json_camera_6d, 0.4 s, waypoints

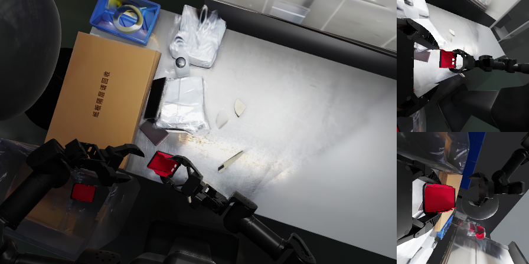R -119 120 1378, -81 -58 8, 55 -80 -24, 76. L -206 122 1310, 70 23 68, -51 82 25, 94. Camera 1502, -1 -14 -99
{"right": {"position": [-0.119, 0.120, 1.378], "rotation": [-0.201, 0.147, -0.968, 0.552, -0.800, -0.237], "gripper": 0.076}, "left": {"position": [-0.206, 0.122, 1.310], "rotation": [0.498, 0.524, -0.691, -0.515, 0.820, 0.250], "gripper": 0.094}}

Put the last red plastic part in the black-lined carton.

{"right": {"position": [-0.148, 0.139, 1.368], "rotation": [-0.190, 0.178, -0.966, 0.520, -0.816, -0.253], "gripper": 0.055}, "left": {"position": [-0.206, 0.122, 1.310], "rotation": [0.498, 0.523, -0.692, -0.514, 0.821, 0.249], "gripper": 0.094}}
